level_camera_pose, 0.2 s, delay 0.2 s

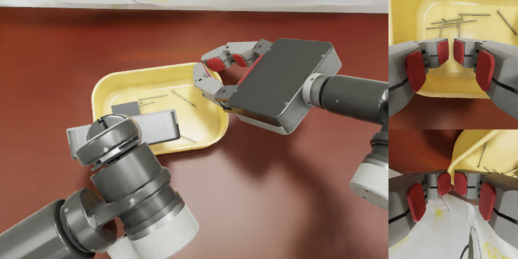R 40 712 322, -55 71 44, -63 0 -78, 9. L -88 755 213, -5 95 30, 98 0 17, 17. Camera 769, 3 96 27, 100 -3 0
R510678331445571544437500422009 L478689303495595530598500517017

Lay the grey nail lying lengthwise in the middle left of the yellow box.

R510678331446571544437500422009 L478689303495594533598499517017
